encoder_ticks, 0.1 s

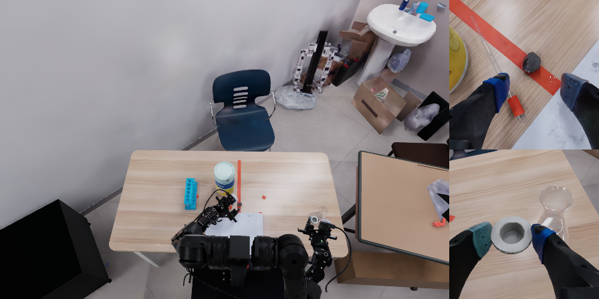R joints -43 14 41 108 37 25 -15, 200 -339 187, 90 -10 -41, -16 -98 -12, 37. L joints -20 -22 52 62 -24 -16 11, 317 20 42, 47 -59 -65, -78 -63 1, 48. Camera -186 32 1369, 54 3 -84, 3 -100 -2
1556,2205,2511,3279,2473,2328,1880,37,1821,1795,2640,2754,1769,1868,2177,48

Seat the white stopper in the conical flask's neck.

1547,2217,2510,3247,2453,2320,1940,30,1815,1803,2643,2742,1772,1873,2185,47
